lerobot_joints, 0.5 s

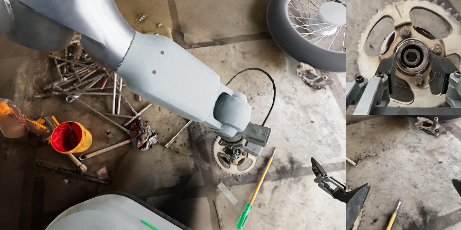R joints -96 58 39 107 24 -19 -16, 408 -318 216, 78 23 -59, 28 -96 -1, 101. L joints 2 -75 85 -78 -50 30 11, 352 -114 80, 1 -42 -91, -100 0 -1, 40. Camera 192 64 704, 27 14 -95, 45 -89 0
{"right_j1.pos": -95.6, "right_j2.pos": 58.4, "right_j3.pos": 39.1, "right_j4.pos": 106.6, "right_j5.pos": 24.3, "right_j6.pos": -19.2, "right_j7.pos": -16.3, "right_grip.pos": 100, "left_j1.pos": 2.3, "left_j2.pos": -74.8, "left_j3.pos": 84.8, "left_j4.pos": -77.8, "left_j5.pos": -50.2, "left_j6.pos": 29.6, "left_j7.pos": 11.0, "left_grip.pos": 40}

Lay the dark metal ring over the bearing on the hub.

{"right_j1.pos": -95.6, "right_j2.pos": 58.4, "right_j3.pos": 39.1, "right_j4.pos": 106.6, "right_j5.pos": 24.3, "right_j6.pos": -19.2, "right_j7.pos": -16.3, "right_grip.pos": 100, "left_j1.pos": 1.6, "left_j2.pos": -75.9, "left_j3.pos": 86.7, "left_j4.pos": -76.6, "left_j5.pos": -52.1, "left_j6.pos": 28.5, "left_j7.pos": 10.7, "left_grip.pos": 50}
